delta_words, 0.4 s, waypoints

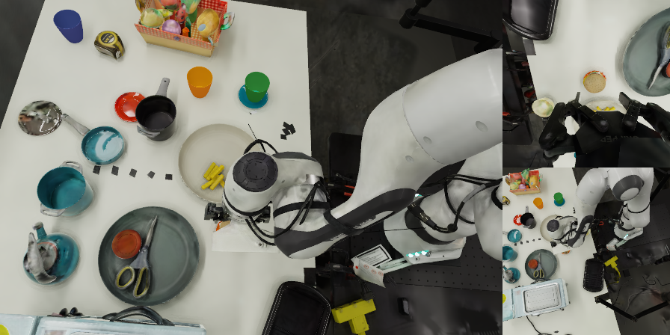R 85 844 199, 0 100 0, -100 0 2, 87. Camera 963, 14 92 37, 99 -15 0

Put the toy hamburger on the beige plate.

R right 1 down 82 near 1 tipaway 0 close 1
